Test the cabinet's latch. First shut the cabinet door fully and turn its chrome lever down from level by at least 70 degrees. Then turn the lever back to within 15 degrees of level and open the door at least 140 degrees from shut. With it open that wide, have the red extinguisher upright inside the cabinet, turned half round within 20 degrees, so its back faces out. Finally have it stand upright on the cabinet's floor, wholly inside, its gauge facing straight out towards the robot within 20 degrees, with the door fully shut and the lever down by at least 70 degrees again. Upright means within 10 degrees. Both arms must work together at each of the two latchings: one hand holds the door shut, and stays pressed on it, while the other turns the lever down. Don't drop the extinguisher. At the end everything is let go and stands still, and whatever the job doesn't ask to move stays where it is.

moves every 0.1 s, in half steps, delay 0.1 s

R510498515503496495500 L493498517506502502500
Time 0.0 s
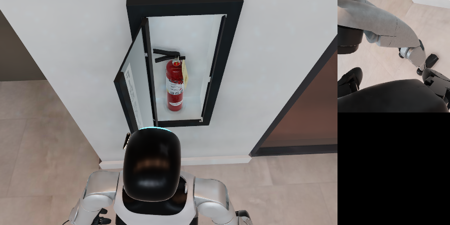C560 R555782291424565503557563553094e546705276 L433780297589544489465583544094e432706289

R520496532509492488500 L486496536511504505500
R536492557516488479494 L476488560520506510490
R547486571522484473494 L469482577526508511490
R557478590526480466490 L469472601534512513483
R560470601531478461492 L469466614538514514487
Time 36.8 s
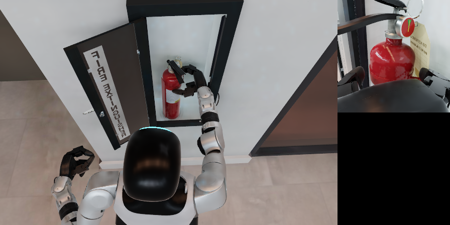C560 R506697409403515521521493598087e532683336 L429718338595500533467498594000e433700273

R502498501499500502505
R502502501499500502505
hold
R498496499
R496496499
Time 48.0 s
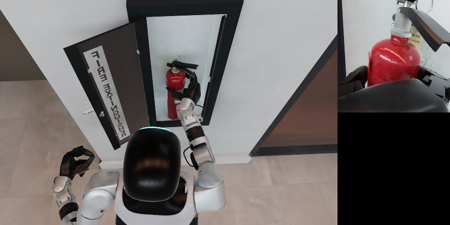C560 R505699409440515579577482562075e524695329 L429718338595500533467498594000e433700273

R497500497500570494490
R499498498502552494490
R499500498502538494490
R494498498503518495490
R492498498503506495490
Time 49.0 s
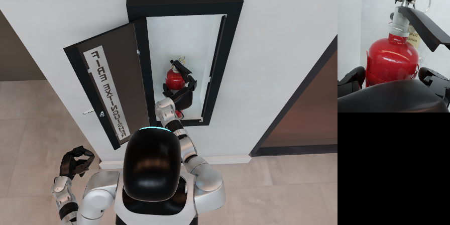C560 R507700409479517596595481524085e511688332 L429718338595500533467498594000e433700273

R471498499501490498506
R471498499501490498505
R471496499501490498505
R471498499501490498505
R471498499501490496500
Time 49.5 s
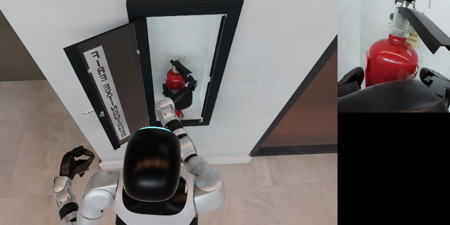C560 R506700409479517596595481524087e511687333 L429718338595500533467498594000e433700273

R480496499501492496500
R488496499501494498500
R492496500
R494498500
hold
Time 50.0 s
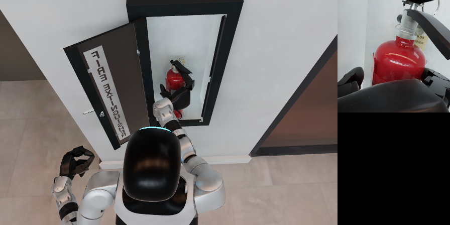C560 R504699408476518596594480527088e510687332 L429718338595500533467498594000e433700273

hold
hold
hold
R501498496502494501500
R502498492502488501500
R503496490501478502500
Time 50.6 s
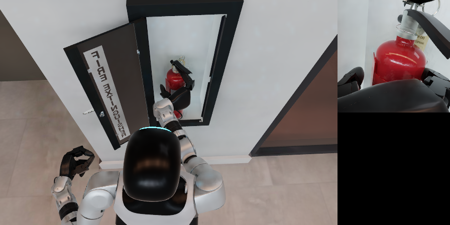C560 R504699408474517595594480529088e511689331 L429718338595500533467498594000e433700273

R507496489499474502500
R513494491499456504500
R516492494498442506500
R513492497496426507500
R506494500494418509500
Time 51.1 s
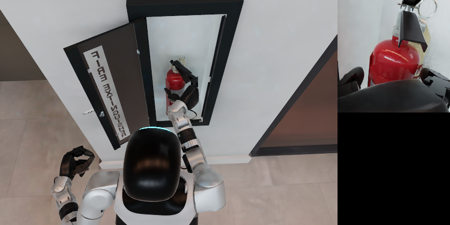C560 R507698407445516582579481558088e521697327 L429718338595500533467498594000e433700273

R501500502494420509500
R497502505493424511500
R498502508495440509500
R502504507496454507500
R505504505498468506500
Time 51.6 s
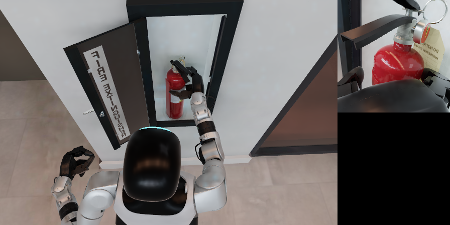C560 R505698408409517538535484592089e533691331 L429718338595500533467498594000e433700273

R505504503498476506500
R504502499498488506500
R504502499498496506500
R504498499
R506498502
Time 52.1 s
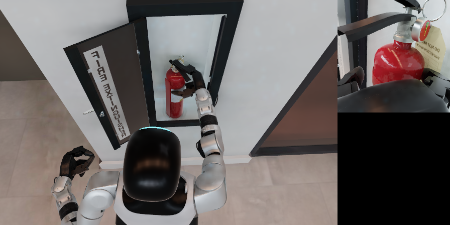C560 R505698409404516524522485596089e532686335 L429718338595500533467498594000e433700273

R506498502498502506464
R506498502498502506464
R504498501498502506474
R504500501499502504485
R504498501499502502485
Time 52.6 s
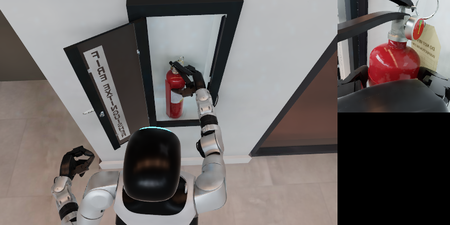C560 R505698409404516524522486597074e532686335 L429718338595500533467498594000e433700273

R504500501499502502485
R504500501499514502490
R503500503500524500490
R502498507500548500490
R504498509501566498490
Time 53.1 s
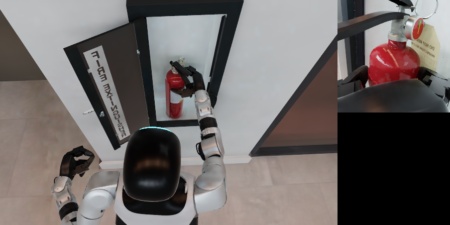C560 R505698409407514533531487594074e532689333 L429718338595500533467498594000e433700273

R503498511501582496490
R505498512501590496490
R511498511499590496490
R520500512500586494490
R523500508500568494490
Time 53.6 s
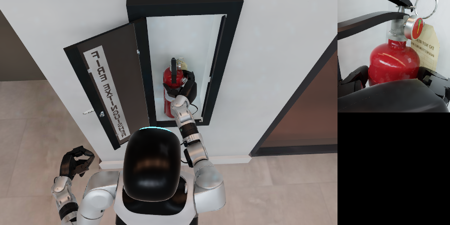C560 R503698411441514579579489561074e520693331 L429718338595500533467498594000e433700273

R523500506502550492490
R522500502502530492490
R518500501502516492490
R511498499504508493524
R504498499502506492524
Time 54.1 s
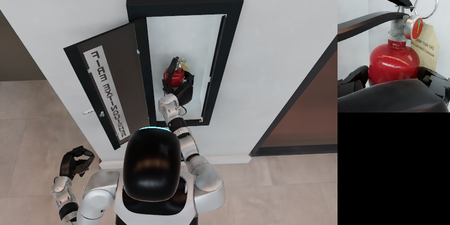C560 R504698412463515592591489539075e512687333 L429718338595500533467498594000e433700273

R498498499502506492516
R490494499504502493511
R492492500504500493508
R496490499504500493506
R498488501504500493506
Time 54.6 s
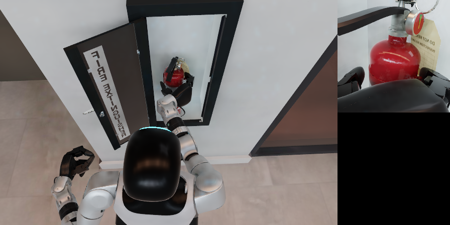C560 R504699412465516592592489537087e511686334 L429718338595500533467498594000e433700273

R499488502504500493505
R500492500504500493505
R500490500504500493500
R500492500503502495500
hold
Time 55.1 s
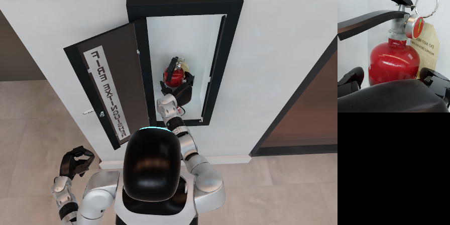C560 R504698412466516593592488536088e511685334 L429718338595500533467498594000e433700273

hold
hold
hold
hold
R501498496502494501500
R502498492502488501500
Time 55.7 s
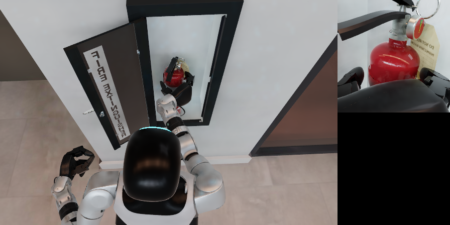C560 R504698412466516593592486536088e512686333 L429718338595500533467498594000e433700273

R505494489501478502500
R508490488499470502500
R509488490498450506500
R505488495497434510500
R500490500495422511500
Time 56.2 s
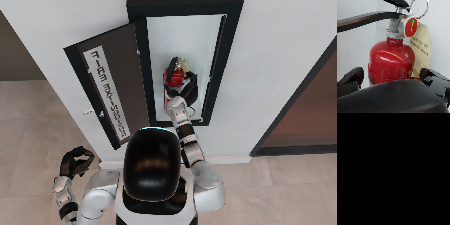C560 R507698410446515583582487556088e520694330 L429718338595500533467498594000e433700273

R494496500493418511500
R487502503494430509500
R486502507496442507500
R490502506498458506500
R499504504498472506500
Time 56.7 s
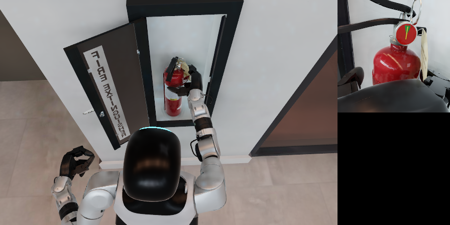C560 R504696411411516543541490590088e530689333 L429718338595500533467498594000e433700273

R504504501498486506500
R506500502498496506500
R506496502
R506492502
R506492502501502504465
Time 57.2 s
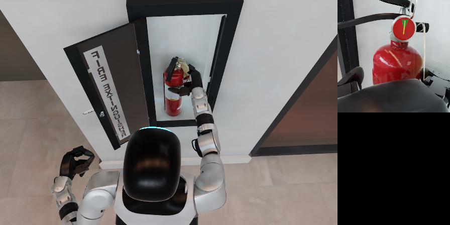C560 R504698411407515533533492594088e530685335 L429718338595500533467498594000e433700273

R506492502501502504465
R506494502501500504474
R502496501501500502486
R502496501499500502486
R500496500499500502486
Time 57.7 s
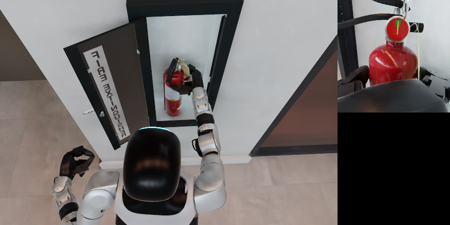C560 R505697412407515534534492594073e530686335 L429718338595500533467498594000e433700273

R501496502499516502490
R503496505502530501490
R502496507502552501490
R504496509502570499490
R507494512501580498490
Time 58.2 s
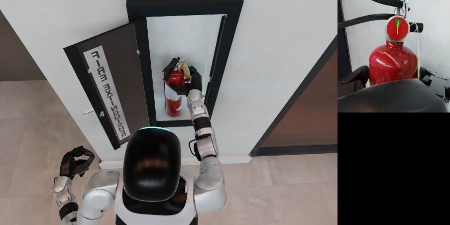C560 R505697412416513553553494585073e528689333 L429718338595500533467498594000e433700273

R513496512501582496490
R518498511501570496490
R518498509502558494490
R517498507502534494490
R514498502502518492490
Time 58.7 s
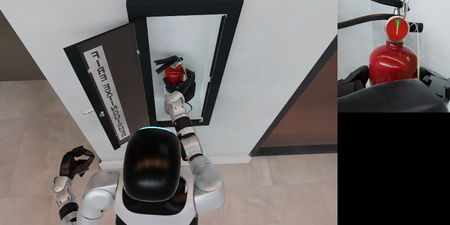C560 R504697414452514587587495549073e516687334 L429718338595500533467498594000e433700273

R506496500504508493525
R500496500502506492525
R496496499502504492517
R490500499500502492512
R488502499500500494508
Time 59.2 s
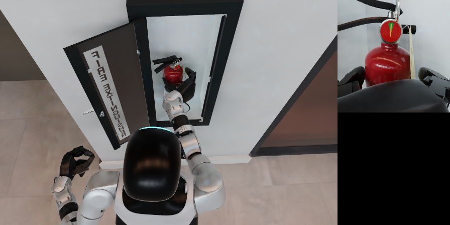C560 R505696415456513589589494545085e514686334 L429718338595500533467498594000e433700273

R490504497500498494506
R495504497500498494505
R495502497500498494505
R495504497498500493505
R497506497498500493505
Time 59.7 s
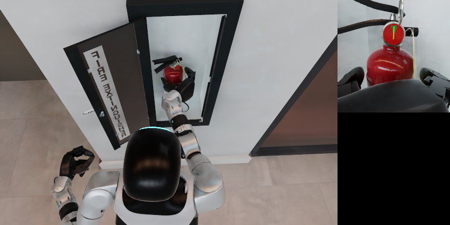C560 R504696415456512589589494545087e514685335 L429718338595500533467498594000e433700273

R499506498500500494500
R496504499
hold
hold
R498496499
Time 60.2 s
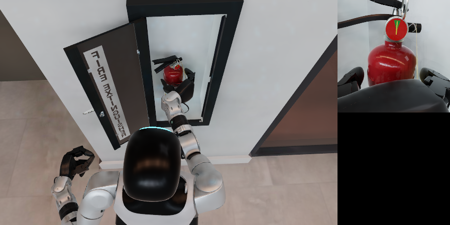C560 R504697414457514589589492545088e514685335 L429718338595500533467498594000e433700273

R498496499
hold
hold
hold
R503502495498492499500
R508504488499484498500
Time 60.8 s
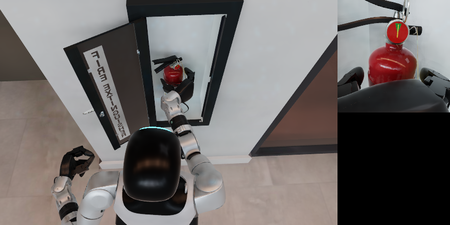C560 R504697414456514589589492545088e514686334 L429718338595500533467498594000e433700273

R509500490503460495500
R508494494506442491500
R499494502506432491500
R485498508505428495500
R483502510502444501500
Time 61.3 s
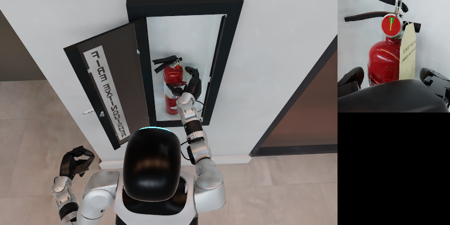C560 R506698413429516569567486573088e524691332 L429718338595500533467498594000e433700273

R487504509499460502500
R495502505499480504500
R503502503499492504500
R506498502
R506494502
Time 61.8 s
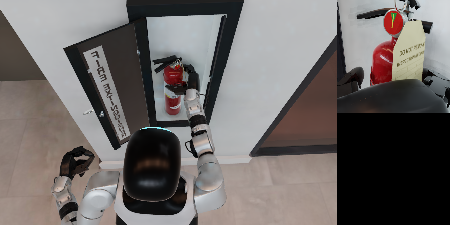C560 R503699414414516549547487587088e526686335 L429718338595500533467498594000e433700273

R507490504501502502465
R507490504501502502465
R506494502501500502474
R502494501501500502485
R502496501501500502485
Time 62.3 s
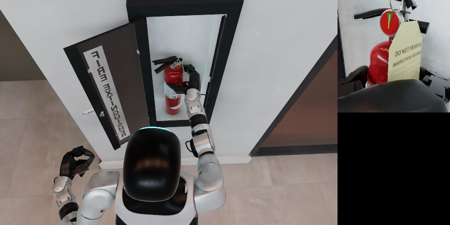C560 R504699415415516550548486587074e526686335 L429718338595500533467498594000e433700273

R502496501501500502485
R503496503502516501490
R505496505502530501490
R507496506500546500490
R509496506501556498490
R511496507502554499490
R512498508502548499490
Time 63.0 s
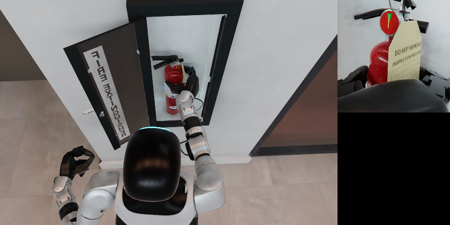C560 R504699415431515571570488571074e522688334 L429718338595500533467498594000e433700273

R509498505501530496490
R510498503501516496490
R504496501501506496525
R498498499501504496525
R494498500501502496516
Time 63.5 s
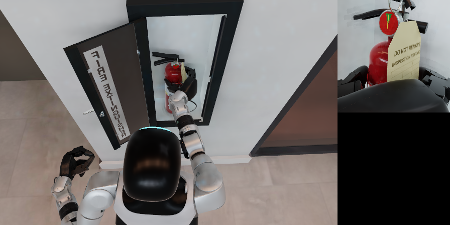C560 R505698416443515581580488558078e517686335 L429718338595500533467498594000e433700273

R490502499501500496511
R488504497499500496508
R490506497499500496506
R492504498499498496505
R492506498499498496505
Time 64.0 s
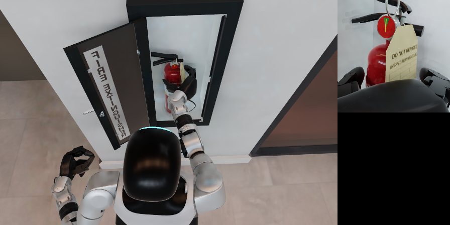C560 R505697417445514582581487557087e517685335 L429718338595500533467498594000e433700273

R492504498499498496505
R492506498499498496505
R494506498
R496502499
hold
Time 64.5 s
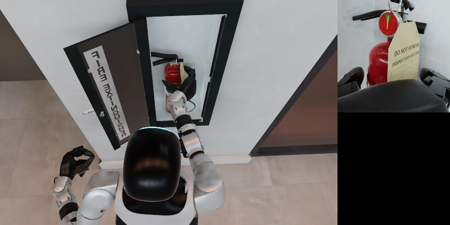C560 R504698416445515582581487557088e517685335 L429718338595500533467498594000e433700273

hold
hold
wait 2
R516500488500496500500 L498492516498498499500
R529500477500494500500 L498486531494494498500
R535492456501486496500 L499476551490492497500
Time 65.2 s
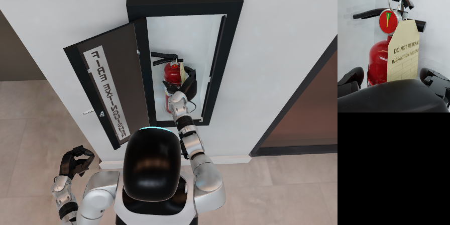C560 R506699415444515582581487558088e519688333 L429717339594500533467499594000e432700274

R532488442504482493500 L499470564490492497500
R523488421505474481494 L498468584488496499500
R514486410508468471494 L497470596487498501500
R519488399512464456485 L507484603487512501500
R529490394517462446486 L517498604490524499500
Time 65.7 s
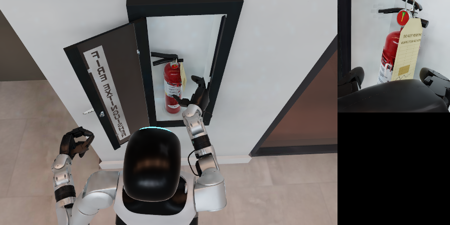C560 R514699400434523572567474570086e533701321 L428710357594503535465504594000e426700284

R557486405526474434480 L533510586492536500500
R578478419536486429485 L545516562494546500500
R596470443548502428483 L553516535496544501500
R603468457555510428488 L553512520495538503500
R611464474560520431487 L549510488497522503500
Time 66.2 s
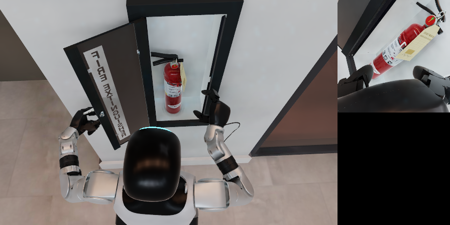C560 R530696380445542573528427563059e555700303 L439710373600503504496508600000e423699304

R621464483561526434491 L546508467499512502500
R615468489559528441490 L556502453507506506500
R610474492553530448493 L566498454510508511500
R595482494542526460493 L582500456516512525500
R584484496534524466495 L590504458519516536500
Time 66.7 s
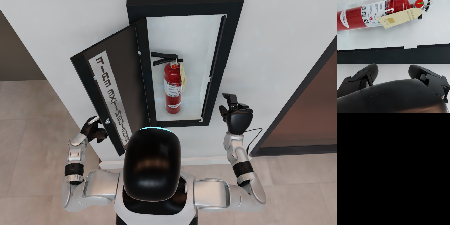C560 R548691378472525593500403526047e560696298 L449714364600508499500508600000e424701298

R559490495520516480500 L599506464523520544500
R541494494509512490500 L603510472522520547500
R531494494503508497500 L602512484522518543500
R528494495502508499500 L600516490518516540500
R526494495502508499500 L593508500514512533500
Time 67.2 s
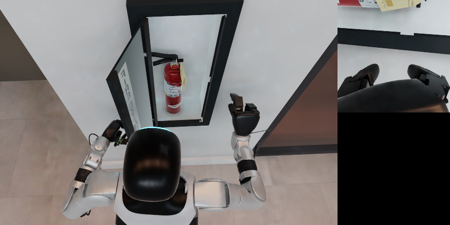C560 R554690378479516596490402515044e560695300 L469717357591539490513496599000e426702295

R526494497502508499500 L588500505511510528500
R519498497500506500500 L581496516510508525500
R513500497 L577496521512508526500
R507500498 L569498527512508526500
L562498531512508526500
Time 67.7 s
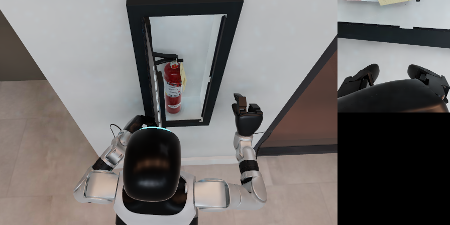C560 R557689378482515597490401514044e561695299 L490716360579559487523491597000e433705309

L551498532507504519500
L546498531505500512500
L541498534502492507500
L541496540503486505500
L537494545503480503500
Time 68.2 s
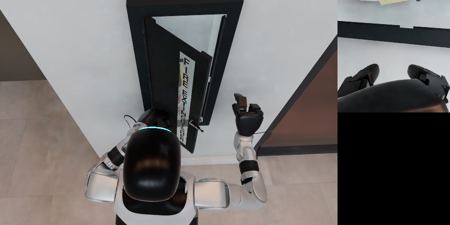C560 R557689378482516597490402514044e561695299 L499716366575565487524492597000e442705319

L535496547505480503500
R487500503503500497500 L529496545505480503500
R476498506506500493500 L525494544505482503500
R457498513509502488500 L520492543505484503500
R443496518512500485500 L518490542505486503500
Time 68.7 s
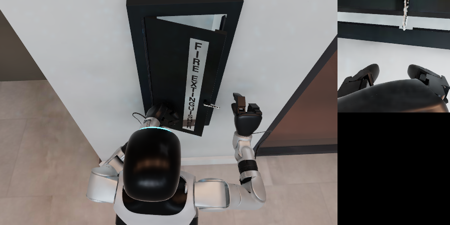C560 R556689378483514598488401512044e560695300 L506717374575566497510493599000e452704324

R435496532513500483500 L515490537506488502500
R435496542513500483500 L513488530506490502500
R451502551508500486500 L512486524508496502500
R469508552503500490500 L513484520508500502500
R482510545 L513484514508500502500
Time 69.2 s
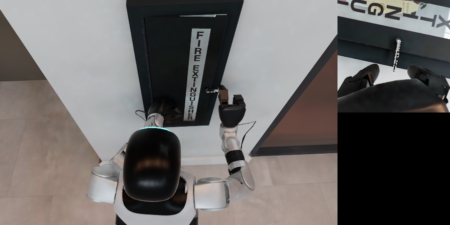C560 R544687387485506599479402503044e554698309 L507718380574567503502494600000e457703326

R486512536 L512482509508502500500
R488508520 L511482505508502500500
R489506510 L509482506508502500500
R489502503 L509482505508502500500
R487500503 L511482505508502500500
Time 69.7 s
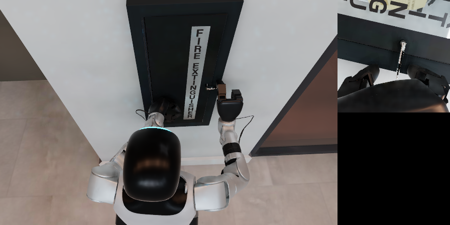C560 R544688392486508599477403505044e551697315 L508718381574567504501493600000e458702327

R485498502 L507486504506502502500
R487496503 L506490502
R491498502 L504494501
R494498500
hold
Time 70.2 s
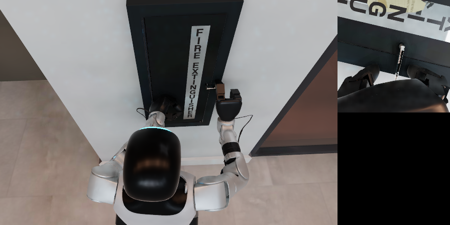C560 R543688392485507599477403504044e551697316 L508716382574567505502491600000e458702327

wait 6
L500500506
L500500506
L500502506
L499502504
L499502504
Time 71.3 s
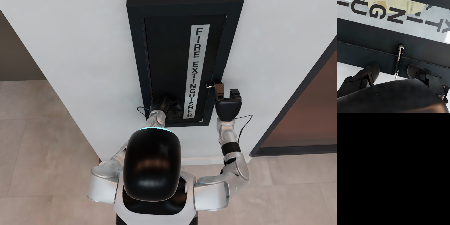C560 R542688392485507599477403503044e551697316 L509715382574567505502490599000e458701328

L497502503
L497502503
L497502503
L497502503
L499502504
L497502503
L497502503
L497502503
L497502503
R501500504500500500477 L497502503
R500500508500500500477 L497502503
R500502508500500500465 L499502504
R500504506498500499474 L497502503
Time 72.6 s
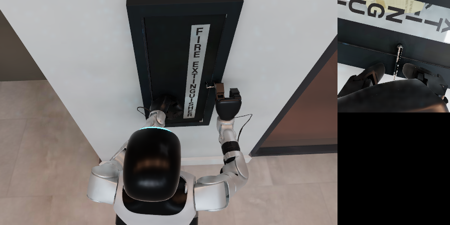C560 R542687393485506599477403503022e550696316 L509715382574567505502490599000e458701328

R501504504498500499487 L497502503
R499506502 L497502503
R499518502495500511500 L497502503
R499528502494500523500 L497502503
R494544500491500541500 L497502503
